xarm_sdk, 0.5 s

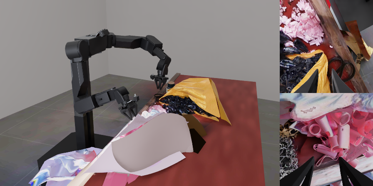R 436 -320 113, 56 -18 -81, -30 -95 0, 46. L 444 200 130, -8 -15 -98, -87 49 0, 24. Camera 990 -1728 819, -32 88 -34, 94 34 0
right.set_servo_cartesian([435.6, -320.1, 112.6, 179.7, -35.9, -17.4])
right.set_gripper_position(392)
left.set_servo_cartesian([443.7, 200.2, 129.7, -179.8, -10.0, -119.1])
left.set_gripper_position(202)

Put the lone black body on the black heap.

right.set_servo_cartesian([474.1, -259.2, 125.7, 181.2, -39.5, -12.9])
right.set_gripper_position(395)
left.set_servo_cartesian([443.8, 200.2, 129.5, -179.8, -10.0, -119.1])
left.set_gripper_position(216)
